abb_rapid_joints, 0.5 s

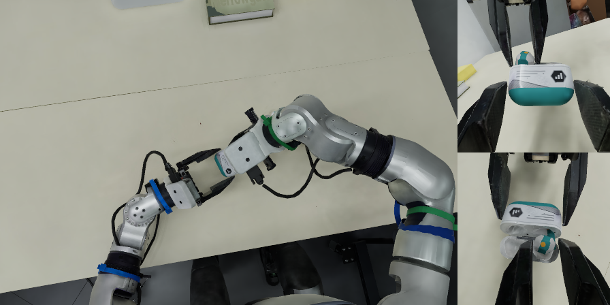R joints -86 -47 67 3 26 21 61, 313 7 134, 4 54 -84, 88 38 29, 18. L joints -29 43 -35 15 -33 -33 -45, 296 37 113, 30 -95 -1, -89 -27 -37, 53. Camera 157 56 747, 25 -6 -97, -20 -98 0
T_ROB_R: MoveAbsJ [-85.7,-46.6,66.9,3.2,25.7,20.6,61.2], vmax, fine, tool0;
T_ROB_R: g_MoveTo 17.8;
T_ROB_L: MoveAbsJ [-28.7,43.5,-35.2,15.3,-32.8,-32.8,-44.8], vmax, fine, tool0;
T_ROB_L: g_MoveTo 53.3;

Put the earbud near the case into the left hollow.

T_ROB_R: MoveAbsJ [-85.7,-44.9,67.4,2.6,25.4,22.8,59.7], vmax, fine, tool0;
T_ROB_R: g_MoveTo 12.1;
T_ROB_L: MoveAbsJ [-28.7,43.4,-35.1,15.2,-32.8,-33.0,-44.6], vmax, fine, tool0;
T_ROB_L: g_MoveTo 12.9;
